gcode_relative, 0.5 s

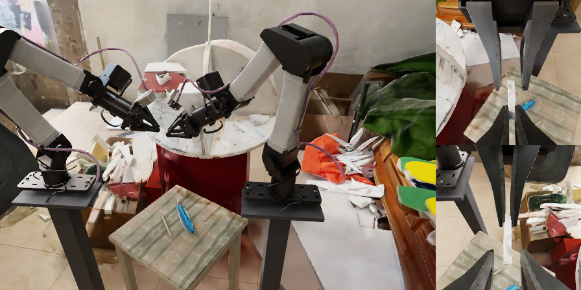R 161 15 707, 1 87 -49, 100 -1 -1, 22. L 162 62 717, -2 -84 -54, -100 1 2, 5. Camera -647 -187 1158, 85 6 -52, 7 -100 0

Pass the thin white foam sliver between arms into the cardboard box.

T1 G91 G1 X-1.5 Y-20.3 Z11.6 A0.0 B0.0 C0.0 S23.7
T2 G91 G1 X12.7 Y38.3 Z6.3 A0.6 B0.6 C3.4 S0.0
